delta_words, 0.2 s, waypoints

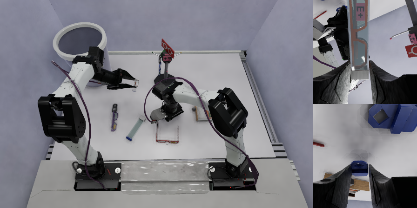R 106 820 406, 4 100 2, -53 0 85, 28. L -105 630 462, 74 66 13, 15 -35 93, 30. Camera 851, 0 87 49, 100 0 0

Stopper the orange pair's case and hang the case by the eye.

R right 14 up 50 near 13 tipnear 1 cw 2 tipleft 4 close 28 L right 0 close 30
